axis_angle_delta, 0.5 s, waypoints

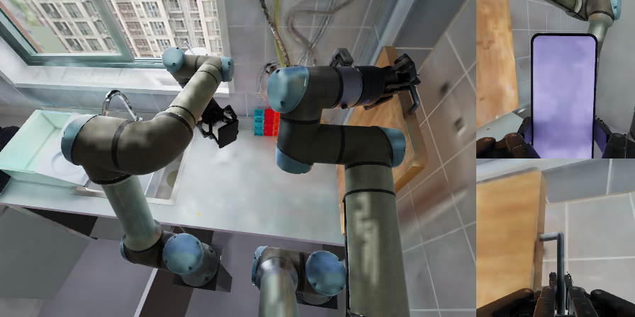R 334 -311 603, 42 -87 -26, 0 -28 96, 10. L 372 122 314, -74 -62 -26, -64 77 -1, 72. Camera -118 -33 983, 52 13 -85, 14 -99 -7

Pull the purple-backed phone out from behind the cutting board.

right position: 0.1 4.5 -5.3; rotation: 0.97 0.25 0.05 0.6; gripper: 0.0
left position: 0.0 0.0 0.0; gripper: 3.2
